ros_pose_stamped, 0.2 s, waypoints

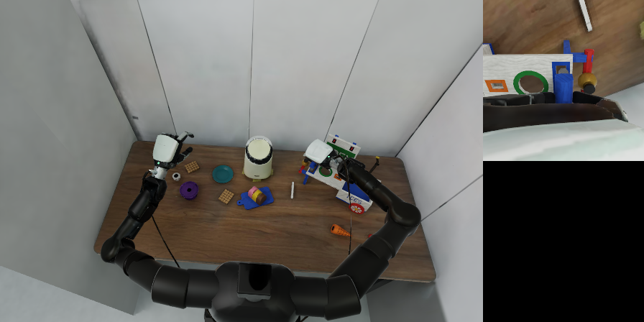R 575 -249 153, 21 -12 -97, 49 87 0, 20, tips -42 135 168, -41 180 163, -32 123 99, -54 126 97, -74 129 93. L 517 260 314, 67 -55 -50, 50 -15 85, 39, tips 11 123 180, 13 185 175, 16 127 110, 35 129 106, 53 131 102. Camera -137 25 1165, 57 4 -82, 6 -100 0
right_pose: {position: {x: 0.5752, y: -0.2487, z: 0.1530}, orientation: {x: 0.249, y: 0.961, z: -0.032, w: 0.118}}
right_gripper: {position: 0.0200}
right_thumb: {thumb_x: -0.0416, thumb_y: 0.1349, thumb_z: 0.1685}
right_index: {index_x: -0.0405, index_y: 0.1799, index_z: 0.1634}
right_middle: {middle_x: -0.0322, middle_y: 0.1227, middle_z: 0.0995}
right_ring: {ring_x: -0.0540, ring_y: 0.1261, ring_z: 0.0973}
right_little: {little_x: -0.0736, little_y: 0.1289, little_z: 0.0934}
left_pose: {position: {x: 0.5172, y: 0.2603, z: 0.3136}, orientation: {x: 0.740, y: 0.448, z: 0.168, w: 0.473}}
left_gripper: {position: 0.0392}
left_thumb: {thumb_x: 0.0114, thumb_y: 0.1232, thumb_z: 0.1803}
left_index: {index_x: 0.0133, index_y: 0.1845, index_z: 0.1750}
left_middle: {middle_x: 0.0164, middle_y: 0.1270, middle_z: 0.1096}
left_ring: {ring_x: 0.0347, ring_y: 0.1292, ring_z: 0.1059}
left_little: {little_x: 0.0528, little_y: 0.1306, little_z: 0.1022}

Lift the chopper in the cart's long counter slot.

right_pose: {position: {x: 0.5688, y: -0.2367, z: 0.1888}, orientation: {x: 0.260, y: 0.957, z: -0.035, w: 0.125}}
right_gripper: {position: 0.0000}
right_index: {index_x: -0.0404, index_y: 0.1792, index_z: 0.1633}
right_middle: {middle_x: -0.0322, middle_y: 0.1227, middle_z: 0.0994}
left_gripper: {position: 0.0444}
left_index: {index_x: 0.0133, index_y: 0.1837, index_z: 0.1749}
